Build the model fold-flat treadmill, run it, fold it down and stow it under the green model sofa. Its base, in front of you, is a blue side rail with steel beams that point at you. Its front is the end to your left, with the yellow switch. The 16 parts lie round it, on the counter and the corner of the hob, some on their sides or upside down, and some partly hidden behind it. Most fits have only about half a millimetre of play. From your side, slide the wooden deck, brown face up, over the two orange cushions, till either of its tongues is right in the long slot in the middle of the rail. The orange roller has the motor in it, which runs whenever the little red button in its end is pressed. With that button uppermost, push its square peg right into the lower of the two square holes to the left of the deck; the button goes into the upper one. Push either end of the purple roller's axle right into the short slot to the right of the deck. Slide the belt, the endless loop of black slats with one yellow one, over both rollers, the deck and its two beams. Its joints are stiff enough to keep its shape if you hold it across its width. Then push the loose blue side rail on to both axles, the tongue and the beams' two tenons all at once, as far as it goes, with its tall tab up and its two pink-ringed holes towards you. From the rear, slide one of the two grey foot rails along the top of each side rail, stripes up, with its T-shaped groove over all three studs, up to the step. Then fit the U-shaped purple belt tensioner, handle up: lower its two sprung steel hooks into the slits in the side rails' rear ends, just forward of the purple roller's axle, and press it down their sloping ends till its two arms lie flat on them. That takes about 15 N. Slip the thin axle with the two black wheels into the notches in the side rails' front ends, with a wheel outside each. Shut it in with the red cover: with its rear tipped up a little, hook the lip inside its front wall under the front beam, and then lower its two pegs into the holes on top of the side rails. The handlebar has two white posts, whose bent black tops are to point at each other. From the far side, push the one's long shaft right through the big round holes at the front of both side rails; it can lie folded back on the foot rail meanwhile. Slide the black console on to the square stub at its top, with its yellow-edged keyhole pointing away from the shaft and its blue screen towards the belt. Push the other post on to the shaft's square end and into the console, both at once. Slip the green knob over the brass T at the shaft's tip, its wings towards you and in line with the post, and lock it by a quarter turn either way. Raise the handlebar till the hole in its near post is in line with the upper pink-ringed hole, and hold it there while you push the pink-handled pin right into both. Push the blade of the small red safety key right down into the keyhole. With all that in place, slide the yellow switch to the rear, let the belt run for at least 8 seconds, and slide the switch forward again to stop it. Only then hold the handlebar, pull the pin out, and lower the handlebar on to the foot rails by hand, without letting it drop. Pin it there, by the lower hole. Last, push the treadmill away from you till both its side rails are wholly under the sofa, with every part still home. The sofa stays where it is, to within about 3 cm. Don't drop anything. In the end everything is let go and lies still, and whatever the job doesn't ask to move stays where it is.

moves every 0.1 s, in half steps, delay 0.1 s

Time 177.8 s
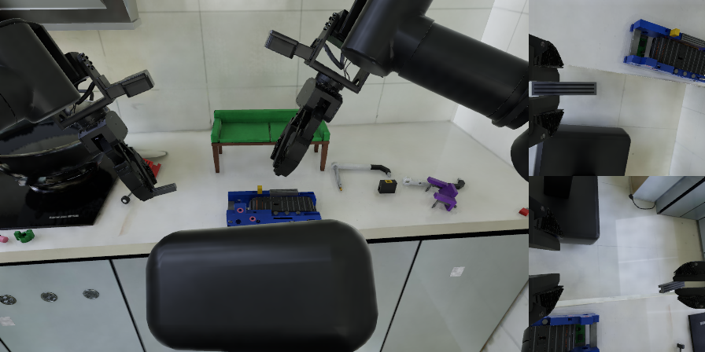C533 R507583382452585480492518598028e588543336 L448598385542591498520488403015e395550310

R502500504 L546488492
L544490494500504498490
L558490493500504498490
L575488488498506496490
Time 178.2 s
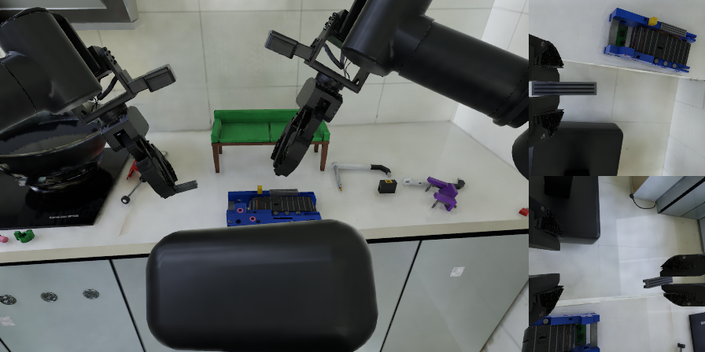C533 R507583382452585480492518598028e588543336 L460596383544590496517487402015e399548313

L544492492
L544496492498504498490
L559494491498504496490
L575492488498506494490
